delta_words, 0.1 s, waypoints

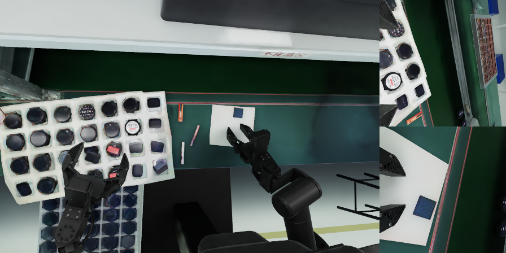R 334 875 7, -17 79 59, 96 0 27, 47. L -116 688 -39, 22 59 78, 96 1 -27, 108. Camera 895, 17 99 2, 99 -17 0

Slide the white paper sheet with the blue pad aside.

R down 7 near 1 tipaway 0 close 1
